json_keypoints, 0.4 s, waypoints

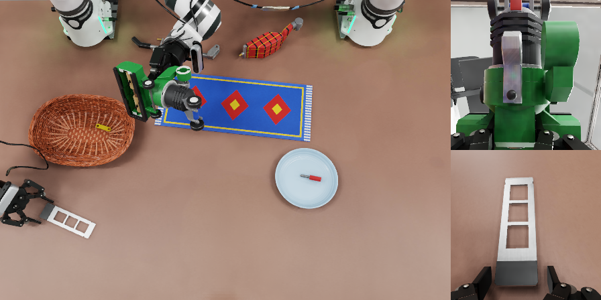R 691 -566 13, 22 55 -81, 93 -37 0, 68. L 399 -187 282, 91 -22 35, -37 -4 93, 41. Camera 844 27 1039, -33 -2 -94, -2 100 -2
{"right": {"points": [665.2, -632.0, 109.5, 650.5, -550.0, 12.6, 732.2, -582.7, 12.6]}, "left": {"points": [290.1, -160.3, 239.8, 387.8, -188.3, 310.4, 410.3, -185.8, 254.2]}}

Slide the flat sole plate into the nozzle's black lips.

{"right": {"points": [663.0, -631.8, 112.3, 666.6, -557.6, 15.0, 710.8, -575.2, 14.9]}, "left": {"points": [290.2, -160.6, 239.8, 395.3, -187.7, 292.0, 403.0, -186.9, 272.6]}}
